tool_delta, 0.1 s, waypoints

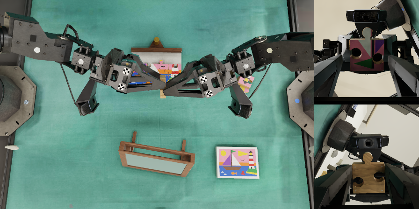R 25 480 126, -92 20 -35, 1 -87 -50, 37. L 2 468 141, 94 19 -29, -2 87 50, 52. Camera 664, 0 98 19, 100 0 0

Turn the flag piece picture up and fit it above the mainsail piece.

R500501500500500500490 L500497500501500501499
